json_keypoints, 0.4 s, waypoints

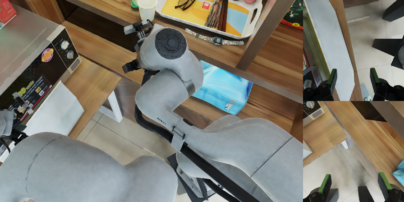R 363 -147 383, 51 -1 -86, -2 -100 0, 85. L 328 309 311, 7 -22 -97, -93 -36 2, 64. Camera -64 38 1037, 38 -20 -90, -47 -88 0
{"right": {"points": [301.1, -145.6, 486.1, 363.9, -94.2, 383.2, 361.4, -199.2, 382.9]}, "left": {"points": [319.4, 335.8, 428.1, 288.5, 294.4, 312.0, 366.6, 324.4, 310.7]}}

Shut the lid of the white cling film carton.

{"right": {"points": [326.8, -115.9, 410.4, 399.9, -72.6, 310.7, 388.5, -177.0, 312.3]}, "left": {"points": [327.1, 343.0, 370.9, 324.6, 313.7, 253.9, 348.1, 322.9, 253.8]}}
